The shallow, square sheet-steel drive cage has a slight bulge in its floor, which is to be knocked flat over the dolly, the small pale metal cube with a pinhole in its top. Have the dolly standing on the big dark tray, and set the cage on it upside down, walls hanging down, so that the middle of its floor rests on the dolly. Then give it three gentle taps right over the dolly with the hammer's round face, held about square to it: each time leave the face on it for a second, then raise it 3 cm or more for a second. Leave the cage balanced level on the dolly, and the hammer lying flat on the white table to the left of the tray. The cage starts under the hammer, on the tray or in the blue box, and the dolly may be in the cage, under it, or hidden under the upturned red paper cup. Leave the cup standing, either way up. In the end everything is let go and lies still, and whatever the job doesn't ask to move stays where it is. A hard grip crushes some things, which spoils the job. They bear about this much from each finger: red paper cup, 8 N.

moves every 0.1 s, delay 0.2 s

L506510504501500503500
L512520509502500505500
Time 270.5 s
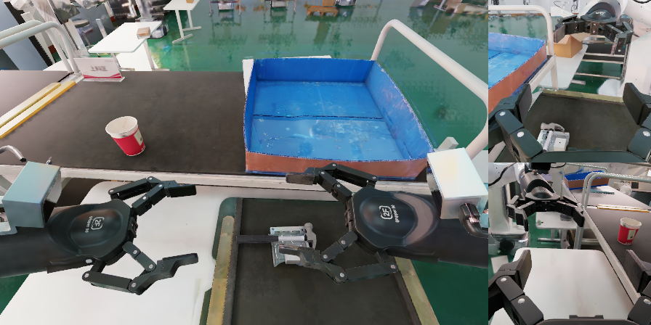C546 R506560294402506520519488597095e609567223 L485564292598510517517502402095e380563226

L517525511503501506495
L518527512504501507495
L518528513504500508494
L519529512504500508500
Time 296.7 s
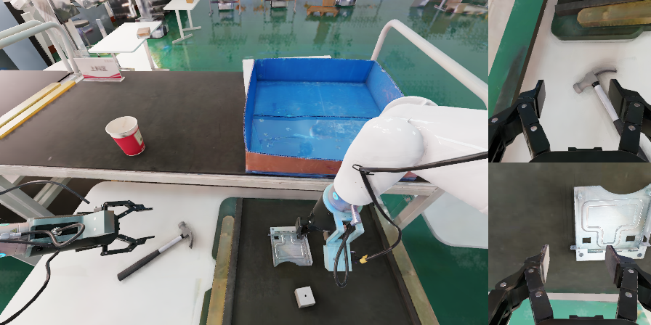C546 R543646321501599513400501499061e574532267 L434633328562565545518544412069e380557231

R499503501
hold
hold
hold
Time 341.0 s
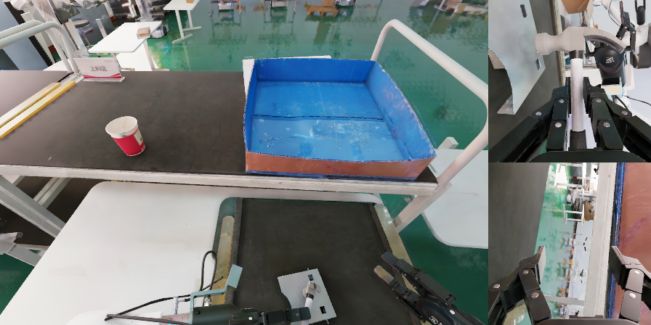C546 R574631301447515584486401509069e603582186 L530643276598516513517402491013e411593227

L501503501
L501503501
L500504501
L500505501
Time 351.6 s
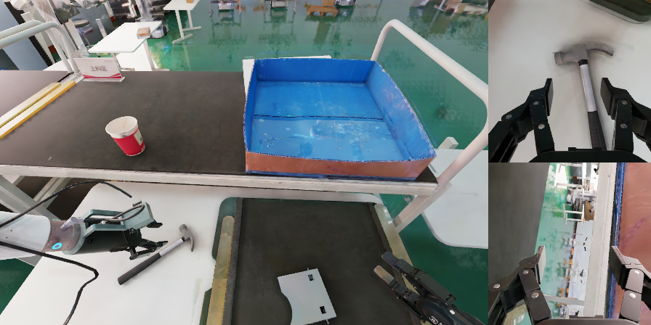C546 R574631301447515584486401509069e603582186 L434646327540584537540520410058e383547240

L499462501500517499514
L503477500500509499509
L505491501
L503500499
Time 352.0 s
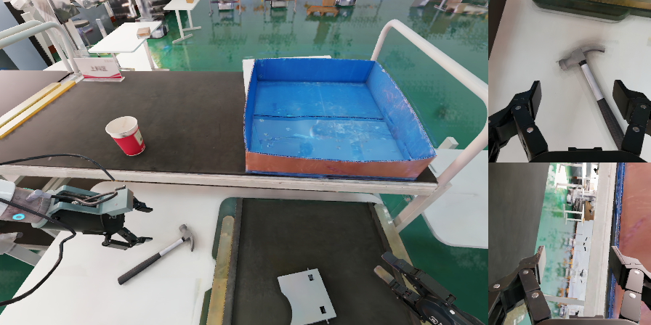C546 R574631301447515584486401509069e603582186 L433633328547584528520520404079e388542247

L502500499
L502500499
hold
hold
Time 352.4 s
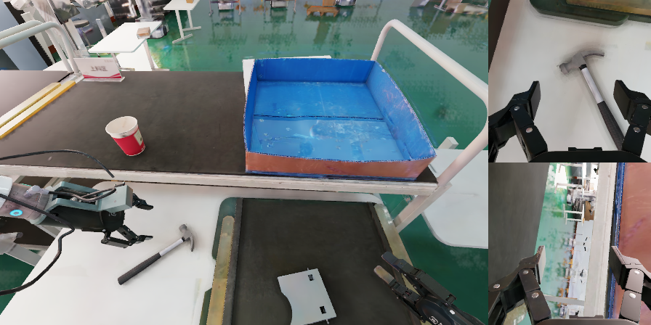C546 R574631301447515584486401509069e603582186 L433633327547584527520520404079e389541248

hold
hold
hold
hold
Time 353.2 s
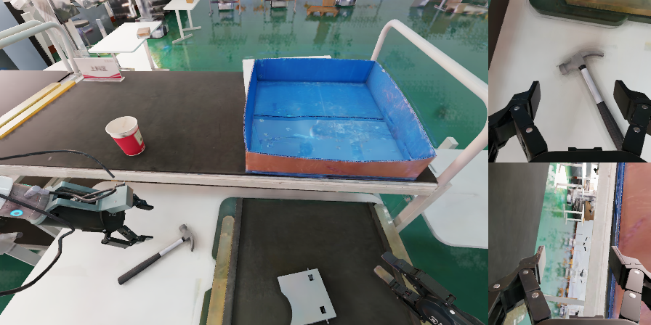C546 R574631301447515584486401509069e603582186 L433633327547584527520520404079e389541248

hold
hold
hold
hold
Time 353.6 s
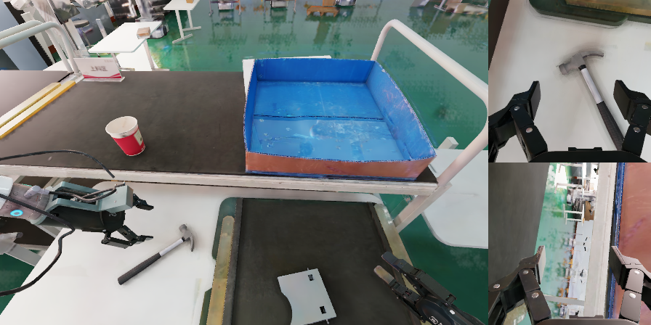C546 R574631301447515584486401509069e603582186 L433633327547584527520520404079e389541248

done
